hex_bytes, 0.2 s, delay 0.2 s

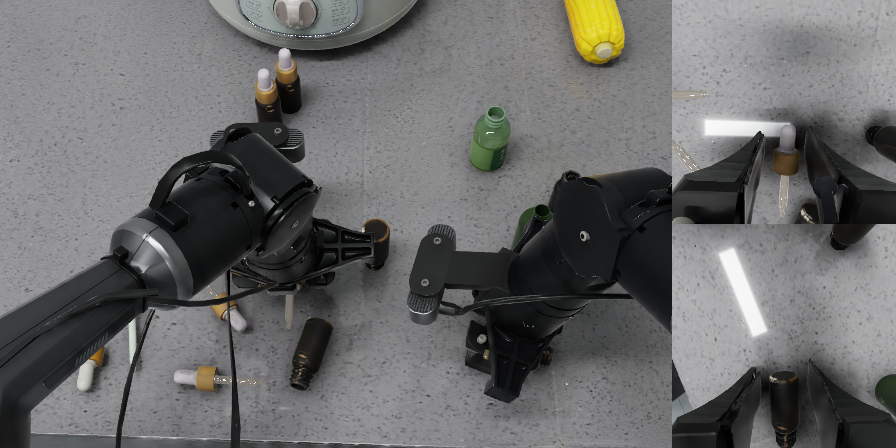R 106 672 294, -24 97 8, 30 -1 95, 36. L -57 674 359, 1 96 26, 100 -1 0, 31. Camera 690, -2 86 51, 100 2 0

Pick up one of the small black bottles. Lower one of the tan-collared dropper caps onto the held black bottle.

8008008007FA8087FEBA57FF8038038157FD80AC8A
